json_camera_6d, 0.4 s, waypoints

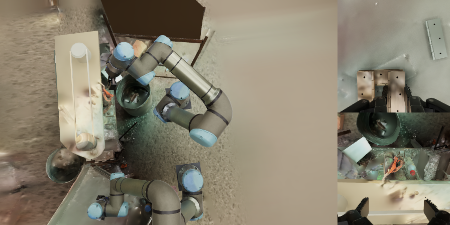R -314 -171 1214, -45 24 86, 14 97 -20, 88. L -369 549 1492, 0 17 99, -92 -38 6, 28. Camera 2060, 0 -16 -99
{"right": {"position": [-0.314, -0.171, 1.214], "rotation": [0.884, -0.031, 0.466, 0.141, 0.969, -0.203], "gripper": 0.088}, "left": {"position": [-0.369, 0.549, 1.492], "rotation": [-0.385, 0.910, -0.152, -0.923, -0.379, 0.064], "gripper": 0.028}}

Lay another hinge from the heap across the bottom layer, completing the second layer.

{"right": {"position": [-0.314, -0.171, 1.214], "rotation": [0.884, -0.031, 0.466, 0.141, 0.969, -0.203], "gripper": 0.088}, "left": {"position": [-0.368, 0.549, 1.492], "rotation": [-0.385, 0.910, -0.152, -0.923, -0.379, 0.065], "gripper": 0.043}}
